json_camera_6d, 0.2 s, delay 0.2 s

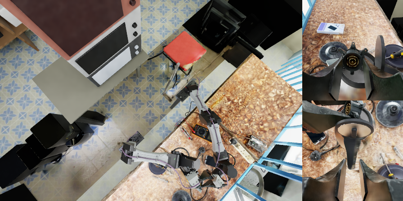R 240 442 960, 49 74 46, -82 57 -5, 23. L 319 528 969, -79 61 -10, -61 -78 11, 36. Camera 1271, 0 -18 -98
{"right": {"position": [0.240, 0.442, 0.960], "rotation": [0.297, 0.357, -0.885, -0.821, 0.569, -0.046], "gripper": 0.023}, "left": {"position": [0.319, 0.528, 0.969], "rotation": [0.011, -0.149, -0.989, -0.614, -0.781, 0.111], "gripper": 0.036}}

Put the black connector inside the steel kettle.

{"right": {"position": [0.240, 0.442, 0.960], "rotation": [0.296, 0.358, -0.886, -0.821, 0.569, -0.045], "gripper": 0.024}, "left": {"position": [0.318, 0.527, 0.980], "rotation": [0.005, -0.163, -0.987, -0.614, -0.779, 0.125], "gripper": 0.000}}
